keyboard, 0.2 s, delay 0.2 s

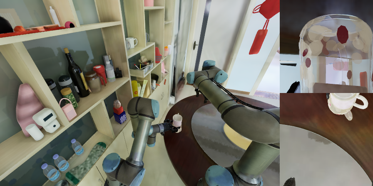R 451 624 787, 0 100 0, -28 0 96, 88. L 275 894 781, 89 24 39, -40 0 92, 87. Camera 977, -5 55 84, 100 9 0

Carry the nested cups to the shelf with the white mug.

L> d2
